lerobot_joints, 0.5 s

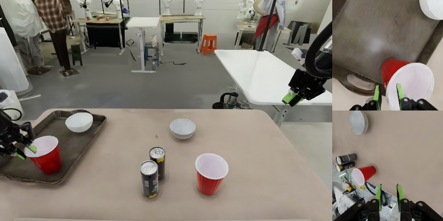R joints 11 -11 -29 -116 23 91 -29, 454 -447 251, -9 53 -84, 14 -83 -54, 30. L joints -9 -42 19 -164 -5 133 -19, 349 412 111, 16 -27 -95, 47 -83 31, 28. Camera -90 -35 569, 83 0 -55, 0 -100 1
{"right_j1.pos": 11.5, "right_j2.pos": -10.6, "right_j3.pos": -28.7, "right_j4.pos": -115.7, "right_j5.pos": 23.3, "right_j6.pos": 91.0, "right_j7.pos": -29.0, "right_grip.pos": 35, "left_j1.pos": -9.1, "left_j2.pos": -41.7, "left_j3.pos": 18.9, "left_j4.pos": -164.4, "left_j5.pos": -5.4, "left_j6.pos": 132.5, "left_j7.pos": -18.7, "left_grip.pos": 34}

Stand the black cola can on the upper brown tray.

{"right_j1.pos": 11.5, "right_j2.pos": -10.6, "right_j3.pos": -28.7, "right_j4.pos": -115.7, "right_j5.pos": 23.3, "right_j6.pos": 91.0, "right_j7.pos": -29.0, "right_grip.pos": 36, "left_j1.pos": -9.5, "left_j2.pos": -46.6, "left_j3.pos": 14.6, "left_j4.pos": -159.8, "left_j5.pos": -5.3, "left_j6.pos": 122.9, "left_j7.pos": -22.3, "left_grip.pos": 85}
